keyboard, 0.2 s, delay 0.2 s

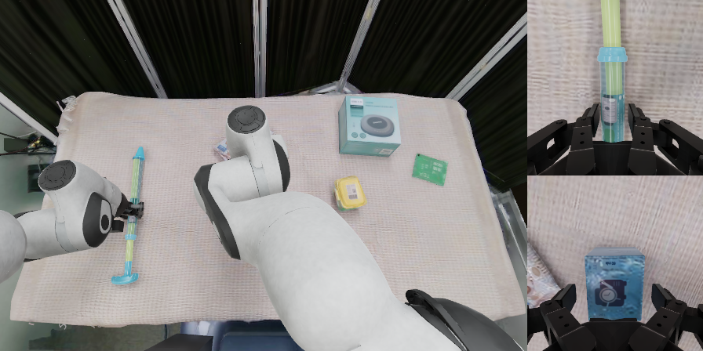R -32 773 286, 0 100 1, 27 1 -96, 85. L -392 841 203, 0 100 1, -100 0 -5, 33. Camera 867, 0 93 36, 100 0 0

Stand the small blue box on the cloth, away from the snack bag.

R> f8 x4 L> d1 r19 z52
